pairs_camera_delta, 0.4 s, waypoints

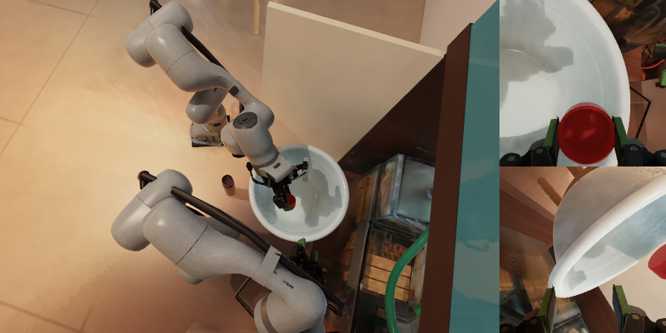R 187 264 854, 20 -50 84, -65 -71 -27, 59. L 129 118 891, 42 70 58, -15 68 -72, 54. Camera 1310, 0 -30 -95

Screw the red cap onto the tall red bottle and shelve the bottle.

R: position x=-33 y=-55 z=-26 rotation rx=+16.5 ry=+8.8 rz=-13.2 grip=+1 | L: position x=-24 y=-15 z=-39 rotation rx=-13.7 ry=-3.5 rz=-5.5 grip=-41
